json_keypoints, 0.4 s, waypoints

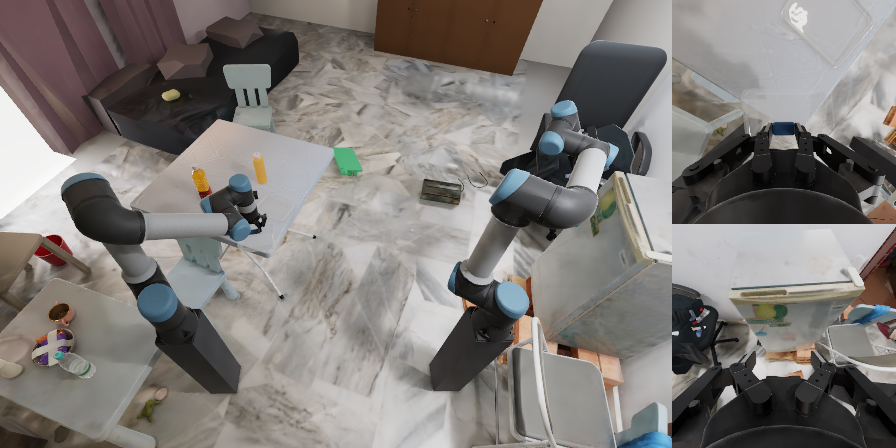R 474 -955 1107, -20 -54 -82, -94 34 0, 85. L 379 343 859, 0 0 -100, 19 -98 0, 35. Camera -540 0 2066, 62 -1 -79, -1 -100 0
{"right": {"points": [498.4, -890.2, 1205.3, 523.6, -973.2, 1107.4, 425.4, -937.3, 1107.4]}, "left": {"points": [379.5, 343.4, 979.0, 384.6, 316.4, 859.0, 374.3, 370.6, 859.0]}}

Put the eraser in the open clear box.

{"right": {"points": [498.4, -890.2, 1205.3, 523.7, -973.3, 1107.3, 425.3, -937.3, 1107.4]}, "left": {"points": [389.3, 344.4, 903.7, 391.5, 332.4, 783.7, 386.8, 357.0, 783.7]}}
